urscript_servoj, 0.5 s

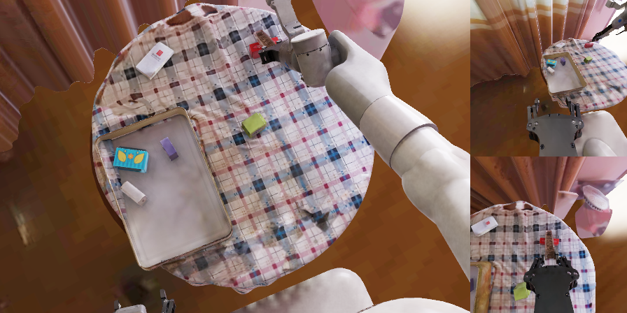R joints 49 8 -45 -23 51 32 -9, 643 -211 87, 53 1 -85, 1 -100 0, 26. L joints 58 20 2 -126 -11 12 3, 257 214 194, 80 -13 -58, -17 -99 -1, 70. Camera 146 89 1277, 25 -11 -96, -40 -92 0
servoj([0.8523, 0.1326, -0.7910, -0.3935, 0.8906, 0.5562, -0.1602]) # right
rq_move(162) # right
servoj([1.0132, 0.3445, 0.0313, -2.2062, -0.1896, 0.2180, 0.0575]) # left
rq_move(0) # left

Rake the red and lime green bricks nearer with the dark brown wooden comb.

servoj([0.8039, 0.1957, -0.7399, -0.5938, 0.9607, 0.8012, -0.2870]) # right
rq_move(228) # right
